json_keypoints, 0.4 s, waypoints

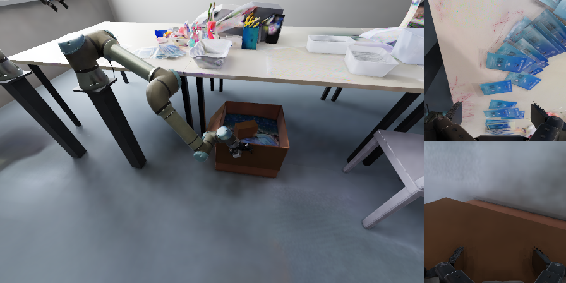R 46 -1184 -463, 28 -48 -83, -10 85 -52, 87. L 416 93 274, 3 -57 -82, 100 6 0, 87. Camera -739 -1131 450, 68 15 -72, 20 -98 -2
{"right": {"points": [12.5, -1126.7, -363.2, 50.7, -1229.9, -435.1, 40.4, -1138.8, -491.1]}, "left": {"points": [412.4, 162.4, 372.4, 469.7, 96.6, 274.1, 362.4, 90.4, 274.4]}}

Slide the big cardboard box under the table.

{"right": {"points": [27.9, -1127.2, -358.5, 66.3, -1230.5, -430.4, 55.5, -1139.4, -486.5]}, "left": {"points": [412.7, 161.8, 372.8, 469.4, 96.3, 274.0, 362.2, 90.9, 274.3]}}
